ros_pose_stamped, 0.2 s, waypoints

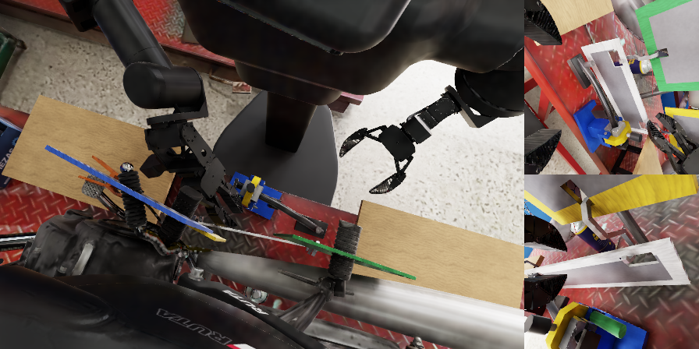R 236 -42 189, 41 56 -72, -88 5 -46, 31. L 55 202 154, 71 -50 -50, -57 -82 0, 104. Camera 246 31 926, -16 -5 -99, -30 95 0
right_pose: {position: {x: 0.2356, y: -0.0421, z: 0.1889}, orientation: {x: -0.689, y: 0.621, z: 0.038, w: 0.371}}
right_gripper: {position: 0.0305}
left_pose: {position: {x: 0.0553, y: 0.2019, z: 0.1541}, orientation: {x: 0.826, y: -0.261, z: 0.476, w: 0.150}}
left_gripper: {position: 0.1040}

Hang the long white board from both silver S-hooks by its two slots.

right_pose: {position: {x: 0.2180, y: -0.0609, z: 0.2124}, orientation: {x: -0.668, y: 0.632, z: 0.059, w: 0.388}}
left_pose: {position: {x: 0.0554, y: 0.2019, z: 0.1541}, orientation: {x: 0.827, y: -0.261, z: 0.476, w: 0.149}}
left_gripper: {position: 0.1052}
